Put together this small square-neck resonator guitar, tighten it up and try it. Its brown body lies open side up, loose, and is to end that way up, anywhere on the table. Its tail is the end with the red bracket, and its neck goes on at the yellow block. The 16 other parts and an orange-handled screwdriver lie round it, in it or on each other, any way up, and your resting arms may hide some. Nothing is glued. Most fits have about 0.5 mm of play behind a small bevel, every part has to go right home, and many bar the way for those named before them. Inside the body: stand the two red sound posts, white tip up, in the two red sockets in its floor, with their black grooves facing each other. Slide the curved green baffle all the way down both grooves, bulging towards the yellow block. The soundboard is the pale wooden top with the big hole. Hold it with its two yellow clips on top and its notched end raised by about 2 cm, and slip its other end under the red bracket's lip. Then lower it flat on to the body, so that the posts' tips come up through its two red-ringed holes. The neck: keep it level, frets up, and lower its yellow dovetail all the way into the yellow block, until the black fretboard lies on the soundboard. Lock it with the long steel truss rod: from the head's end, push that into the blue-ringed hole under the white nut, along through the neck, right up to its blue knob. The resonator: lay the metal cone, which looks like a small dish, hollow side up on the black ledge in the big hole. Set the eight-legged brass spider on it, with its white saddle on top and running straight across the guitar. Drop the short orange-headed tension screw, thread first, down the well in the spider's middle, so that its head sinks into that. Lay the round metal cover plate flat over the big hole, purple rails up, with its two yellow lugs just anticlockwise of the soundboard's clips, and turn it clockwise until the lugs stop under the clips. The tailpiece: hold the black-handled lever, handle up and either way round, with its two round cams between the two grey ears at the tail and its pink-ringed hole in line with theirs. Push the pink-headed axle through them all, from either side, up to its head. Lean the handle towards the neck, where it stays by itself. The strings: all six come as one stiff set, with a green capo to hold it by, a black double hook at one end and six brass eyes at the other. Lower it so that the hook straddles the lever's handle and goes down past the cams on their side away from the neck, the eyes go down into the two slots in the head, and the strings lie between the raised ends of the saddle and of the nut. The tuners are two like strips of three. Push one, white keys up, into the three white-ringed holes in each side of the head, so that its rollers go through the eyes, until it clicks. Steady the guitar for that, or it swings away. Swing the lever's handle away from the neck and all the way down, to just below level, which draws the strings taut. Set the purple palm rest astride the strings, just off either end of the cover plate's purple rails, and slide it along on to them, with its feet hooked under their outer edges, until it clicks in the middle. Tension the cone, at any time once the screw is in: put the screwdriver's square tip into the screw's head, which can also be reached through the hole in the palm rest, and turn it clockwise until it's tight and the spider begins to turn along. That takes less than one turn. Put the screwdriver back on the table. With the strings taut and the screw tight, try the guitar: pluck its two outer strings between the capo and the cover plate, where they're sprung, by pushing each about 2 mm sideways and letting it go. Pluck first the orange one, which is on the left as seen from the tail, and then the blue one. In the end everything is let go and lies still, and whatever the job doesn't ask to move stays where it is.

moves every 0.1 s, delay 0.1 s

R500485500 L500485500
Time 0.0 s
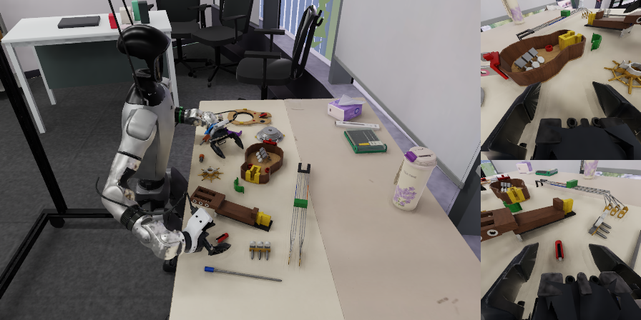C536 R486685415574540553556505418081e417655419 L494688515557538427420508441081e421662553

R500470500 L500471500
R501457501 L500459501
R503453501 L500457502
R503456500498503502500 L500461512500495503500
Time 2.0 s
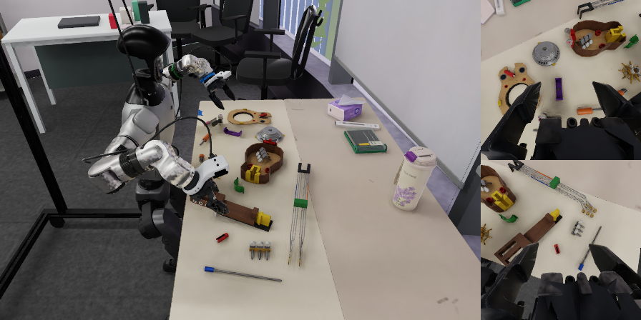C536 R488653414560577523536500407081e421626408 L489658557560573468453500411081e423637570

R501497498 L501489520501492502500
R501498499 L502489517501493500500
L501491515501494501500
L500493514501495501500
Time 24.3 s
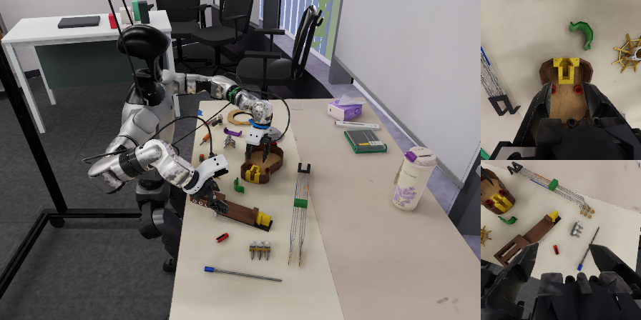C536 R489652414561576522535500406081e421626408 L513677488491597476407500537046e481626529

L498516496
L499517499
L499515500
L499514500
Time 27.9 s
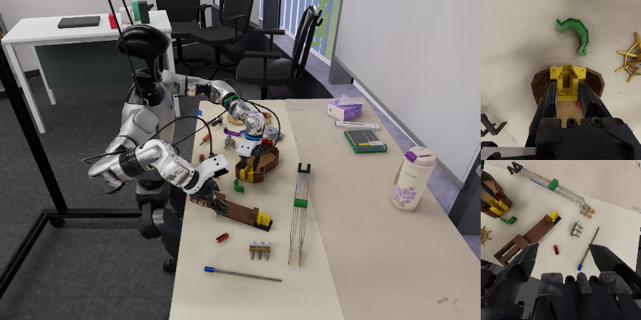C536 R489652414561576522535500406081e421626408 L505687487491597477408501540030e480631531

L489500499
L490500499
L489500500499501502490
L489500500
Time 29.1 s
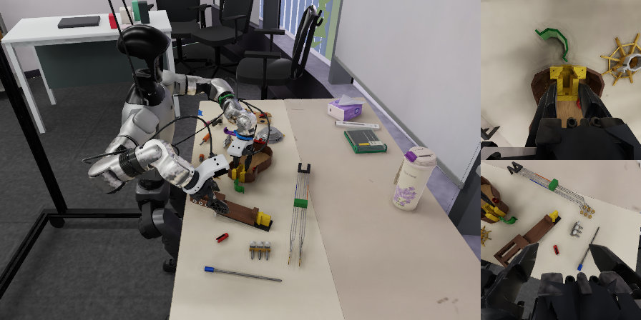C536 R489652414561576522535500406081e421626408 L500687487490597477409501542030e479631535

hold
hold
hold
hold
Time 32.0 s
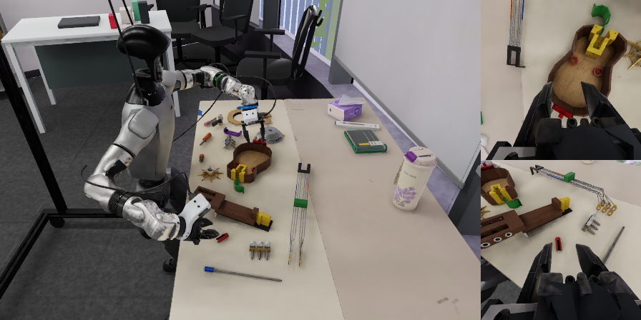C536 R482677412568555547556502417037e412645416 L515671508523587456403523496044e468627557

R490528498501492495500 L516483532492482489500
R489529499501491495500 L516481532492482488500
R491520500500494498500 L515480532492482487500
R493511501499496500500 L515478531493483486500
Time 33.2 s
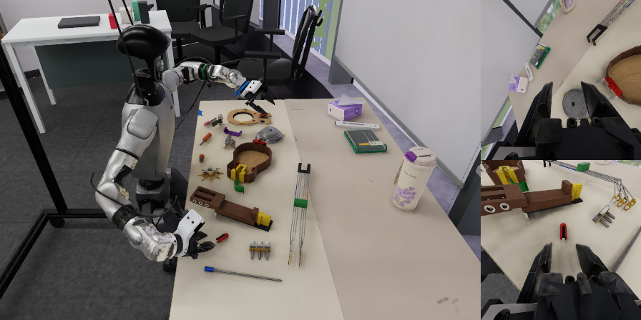C536 R478687412566552555564500424037e416651417 L529653541582551473445554436044e449628569

R501499499 L507480529490484485500
L506482531489484485500
L504485532489483486500
L502486533488482487500
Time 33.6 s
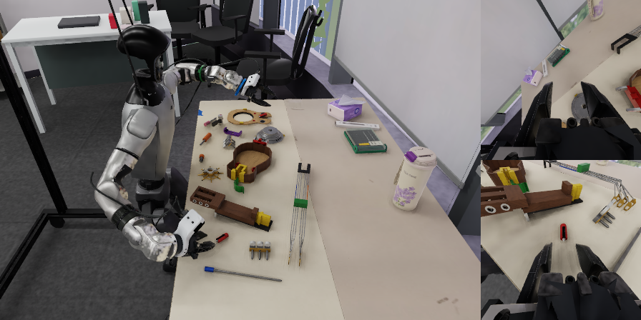C536 R479686411566551555564500423037e416650417 L531648551593534485468553421044e444630570

L499491534488482488500
L497493535488482489500
L495496535489483490500
L495497531490484492500
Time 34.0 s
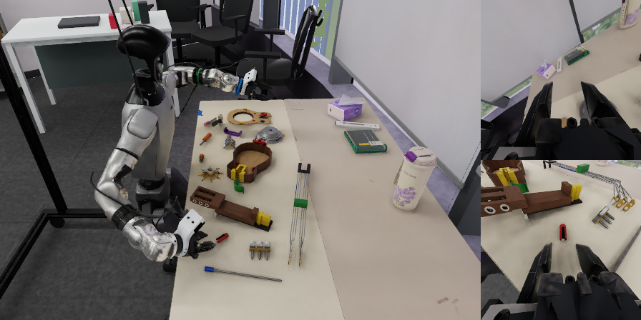C536 R479686411566551555564500423037e416650417 L531647562598522501491544410044e440634570

L494499527492487494500
L494500522494489495500
L494501519495491497500
L495501515496493497500
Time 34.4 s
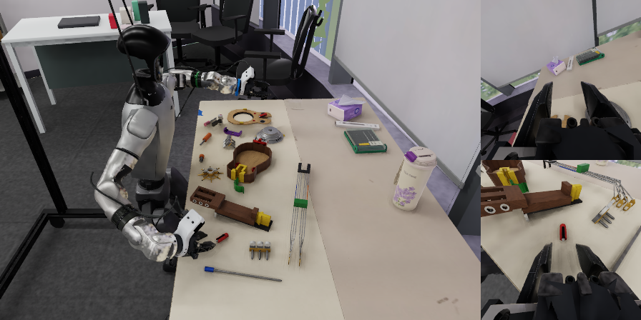C536 R479686411566551555564500423037e416650417 L529648570598516513506536407044e438636570

L495501513497494498500
L495502512497495499500
L495502511497495499500
L495503511497495499500e496507499
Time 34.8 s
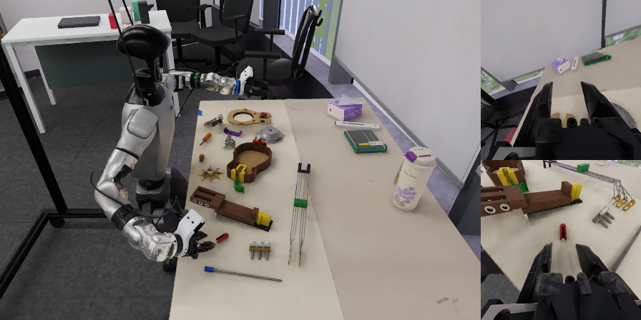C536 R479686411566551555564500423037e416650416 L528648573597515517512532406044e437638570

L495503510497495499500
Re500496497 L496501508499497500500
Re500496497 L497500506
L497501504
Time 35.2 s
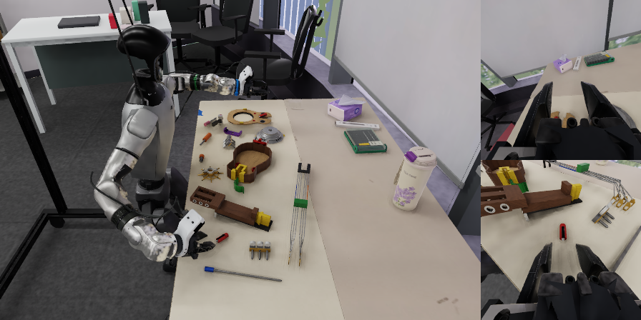C536 R479686411566552555564499423037e416649416 L528648575597514520515528405044e437639569

L497502504
L498502503
L498501503
L498501503
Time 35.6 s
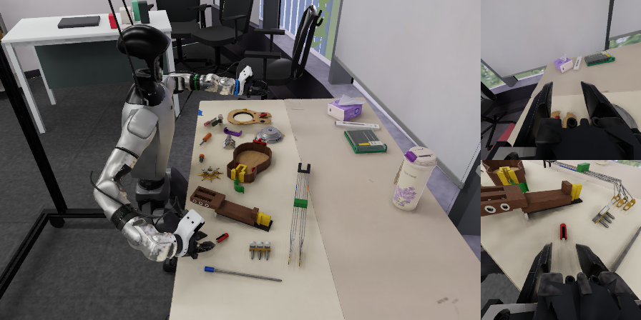C536 R478686411566551555564500423037e416649416 L527648575597514520516529406044e436639570

L498501502
hold
hold
hold
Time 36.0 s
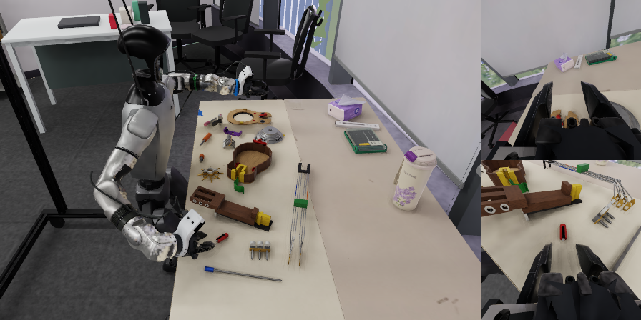C536 R479686411566551555564500423037e416649416 L527649576597515521516530406044e436639570

hold
R506504504
R511507508
R511509509
R507510509
R506509507
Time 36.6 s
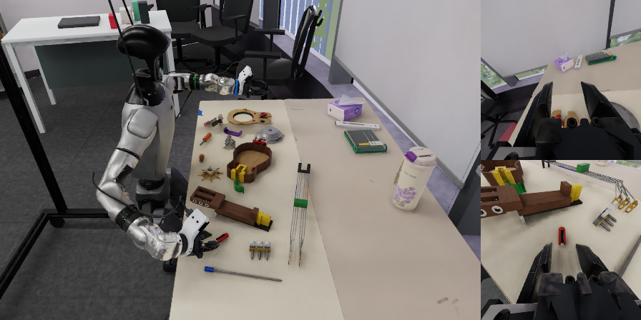C536 R482688413567551555564499423037e418650416 L527649576597515521516530406044e436639570

R506508507
R505507506
R504507506
R505506506
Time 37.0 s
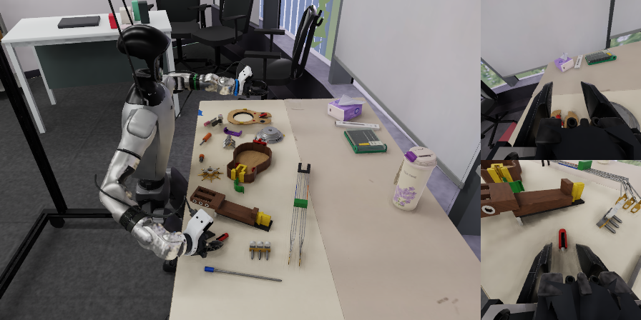C536 R484690415567551555564499423037e419651417 L527649576597515521516530406044e436639570

R505506506
R504505505
R501503504
R500502502
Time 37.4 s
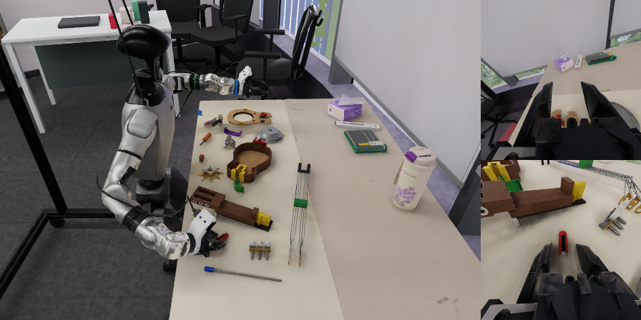C536 R486691416566551555564499423037e420652417 L527649576597515521516530406044e436639570

R500502502
R500502502
R499502502
hold
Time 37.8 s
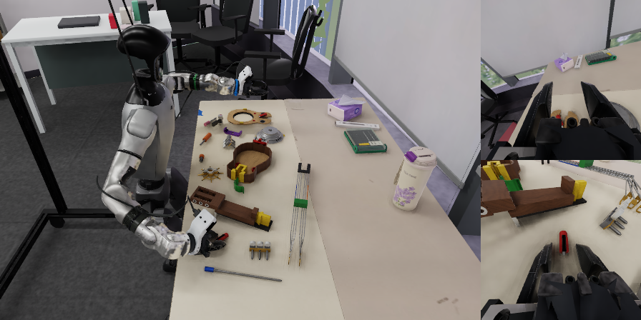C536 R485692417566551555564500423037e420652417 L527649576597515521516530406044e436639570

hold
hold
hold
R500500500501500500463
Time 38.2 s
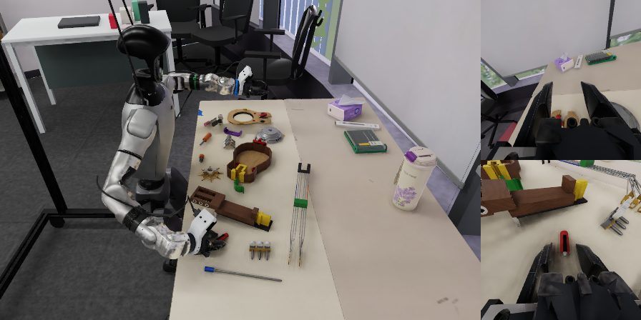C536 R485692417566551555564500423037e420652417 L527649576597515521516530406044e436639570

R500500500501500500463
R500500499500500500478
R500500499500500499488
R500500499500500500488
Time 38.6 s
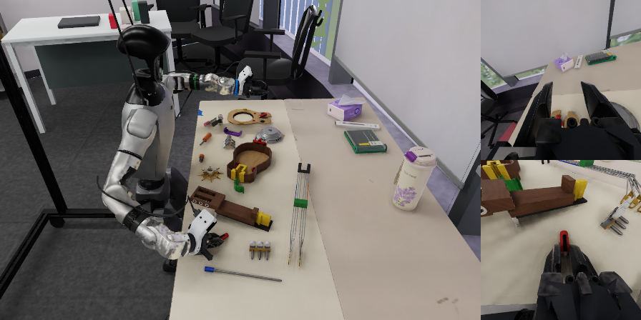C536 R485692417566551555564500423013e420653417 L527649576597515521516530406044e436639570

R500500500500500500488
hold
hold
hold
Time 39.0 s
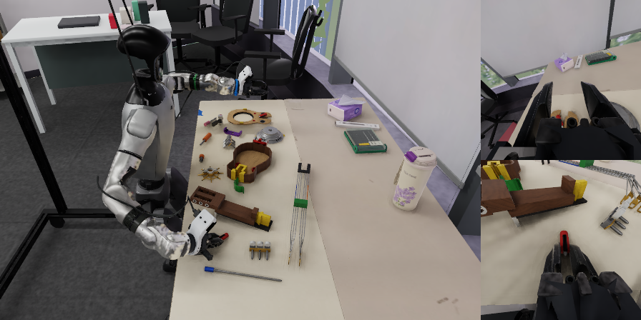C536 R486692417566551555564500423013e420652417 L527649576597515521516530406044e436639570

hold
R504488504498498500490
R508476508496495499490
R517468516493489498490
R524468521491485497490
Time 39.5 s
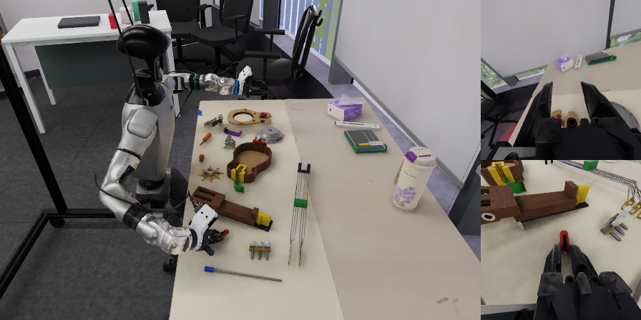C536 R487686419562554557569497428013e421649415 L527649576597515521516530406044e436639570

R526472525489483497490
R524476526488483498490
R520479525486484498490
R517479524485484498490
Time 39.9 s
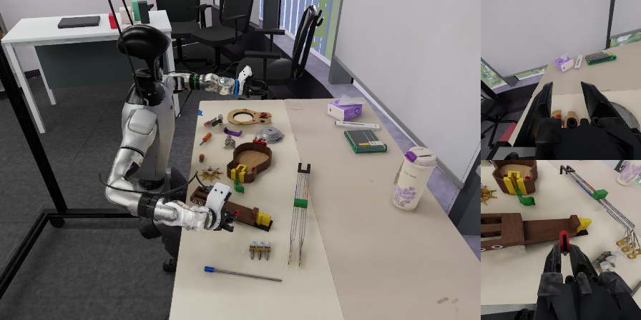C536 R496676428552560560582485445013e427644411 L527649576597515521516530406044e436639570

R514480523484485498490
R514481522483486497490
R512483521482487497490
R511484519482488497490
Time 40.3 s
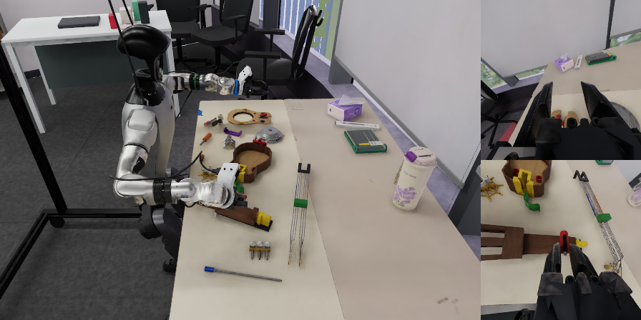C536 R501669436543571556590473465013e435638409 L527649576597515521516530406044e436639570

R510485518481489496490
R509487518481490496490
R510490520480490495490
R511492521480490495490
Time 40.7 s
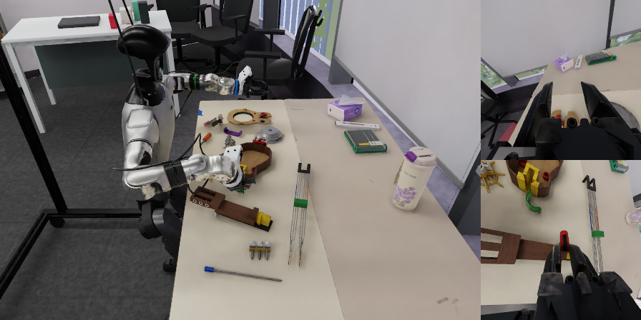C536 R504664444540580546592463485013e443633410 L527649576597515521516530406044e436639570

R512497526481489496490
R513501529481489496490
R513502531482488496490
R512501529481488495490
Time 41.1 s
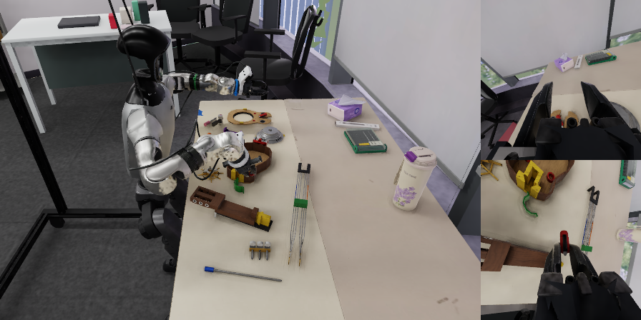C536 R509662455538586534590457508013e455632414 L527649576597515521516530406044e436639570

R512498527481489493490
R512496526481489492490
R512497525481489492490
R512497525482488492490
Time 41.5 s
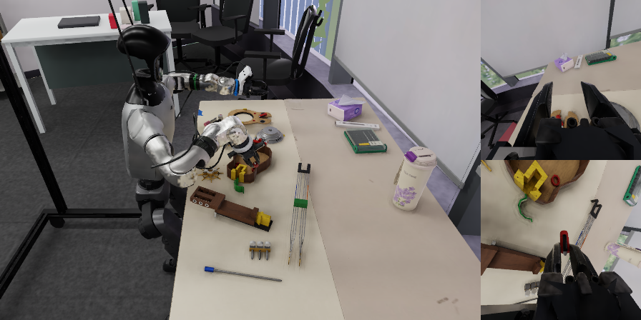C536 R511661466540589522583455532013e466631421 L527649576597515521516530406044e436639570

R511501524482488494490
R510503524482487494490e524484527
R508506525481486495490e522483529
R506509524481486497490
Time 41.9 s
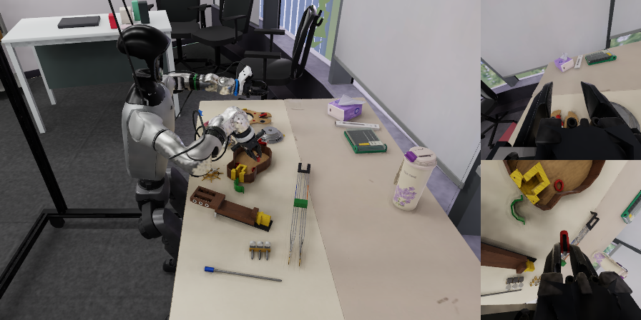C536 R513663474542590510574460554013e474628430 L527649576597515521516530406044e436639570

R504514525482487499490
R506512523482487497490
R505511523482486496490
R505510522482486496490e511486535
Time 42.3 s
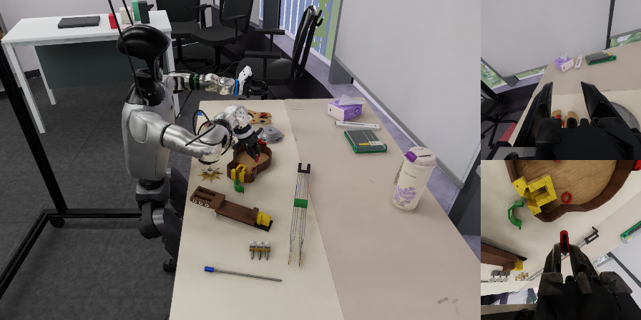C536 R512670483539592498564475573013e480626441 L527649576597515521516530406044e436639570

R505504514488491496490e507484525
R503505512489492497490
R502507512490493498490
R503504516489491497490
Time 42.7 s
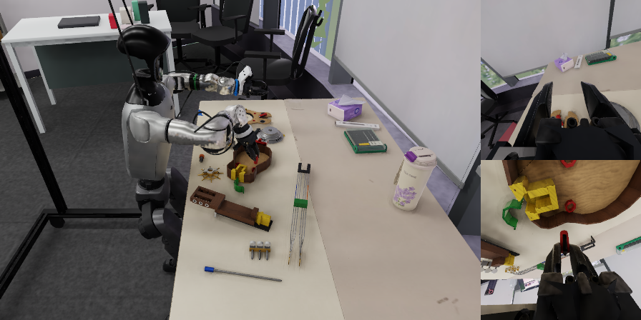C536 R511674488540591489554486583013e482624449 L527649576597515521516530406044e436639570

R505498509493494496490
R506497508494495496490e501487516
R506496509495495496490e500486516
R504499509494495497490
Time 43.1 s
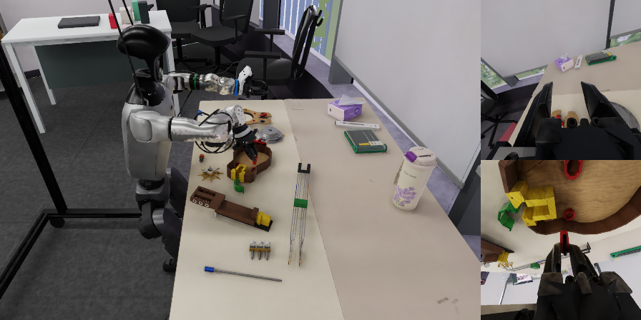C536 R511676491542589484548493588013e483623454 L527649576597515521516530406044e436639570

R503500508495496497490
R504498509495495496490
R505497510495495496490
R506495508496496496490
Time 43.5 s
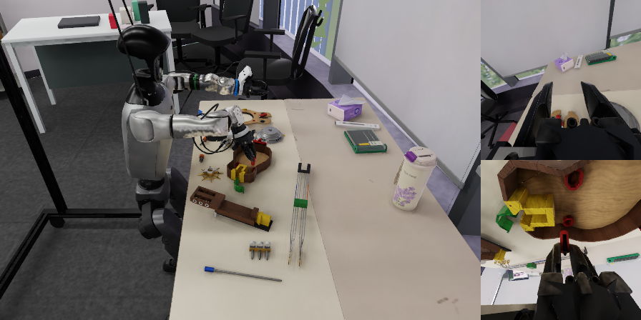C536 R510679493542589481544499590013e483622459 L527649576597515521516530406044e436639570

R507493506498497496490e499490510
R508491504499499496490e499489507
R505493504500499497490
R505494504500499497490
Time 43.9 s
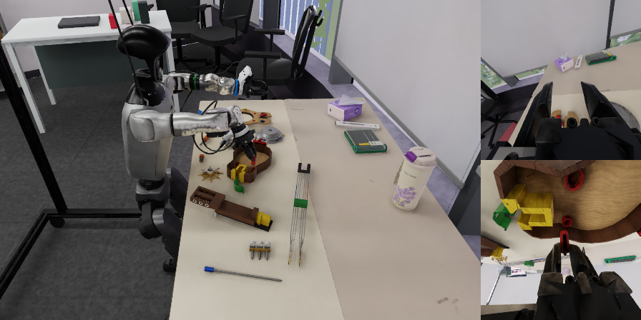C536 R511679493543588479542501591013e483621461 L527649576597515521516530406044e436639570

R506493504501499496490
R505494503500499497490
R504496502
R503497501
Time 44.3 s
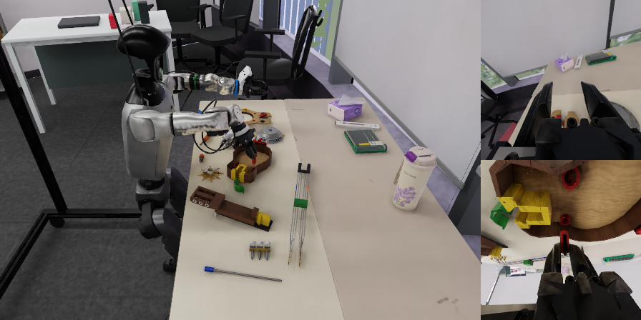C536 R512677494545587480542499591013e482620461 L527649576597515521516530406044e436639570

hold
hold
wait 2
R501506500501501503490
R501510501502502506490
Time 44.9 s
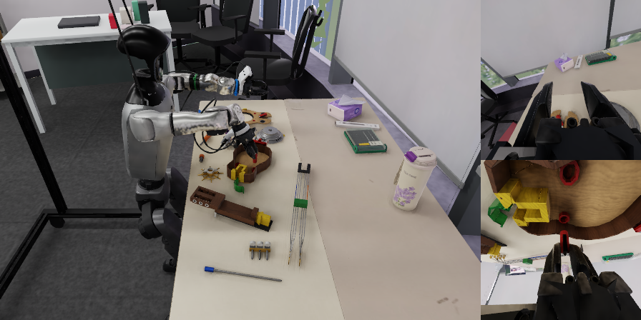C536 R512677494546587480541499591013e482620462 L527649576597515521516530406044e436639570

R501513500502502507490
R499509501502501506490
R499508501502501504490
R498509501502501504490
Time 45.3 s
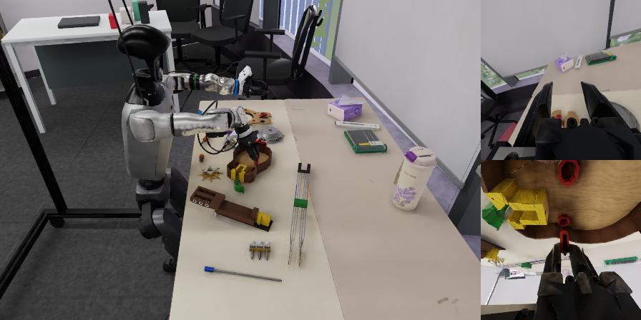C536 R513680494541589481542500591013e482622462 L527649576597515521516530406044e436639570

R498511501501501503490
R498510501501501503490
R498509500501501503490
R498507499
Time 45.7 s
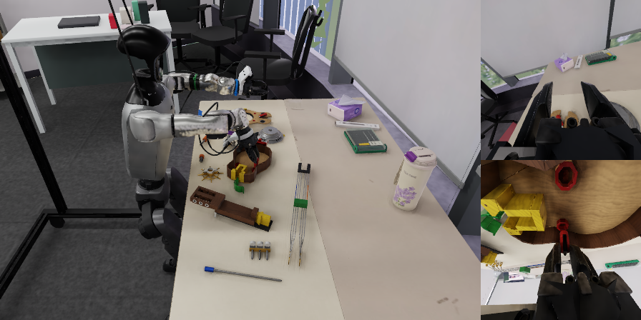C536 R513683494539590481543500590013e482623462 L527649576597515521516530406044e436639570

R497505499
R497504499
R497503499
R497503499
R497503499
R498502499
